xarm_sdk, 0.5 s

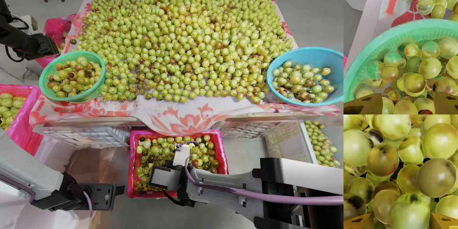R 109 -5 320, 35 13 -93, -9 -98 -17, 42. L 489 487 552, 52 19 -83, 35 -94 1, 39. Camera 55 -1 940, 42 2 -91, 2 -100 -2
right.set_servo_cartesian([108.5, -5.4, 320.1, -169.6, -19.6, -8.9])
right.set_gripper_position(380)
left.set_servo_cartesian([488.8, 487.4, 551.7, 179.7, -33.4, 20.4])
left.set_gripper_position(353)

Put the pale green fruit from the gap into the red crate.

right.set_servo_cartesian([91.4, -1.5, 449.9, -168.9, -20.0, -9.3])
right.set_gripper_position(373)
left.set_servo_cartesian([488.7, 487.4, 551.6, 179.7, -33.3, 20.4])
left.set_gripper_position(350)
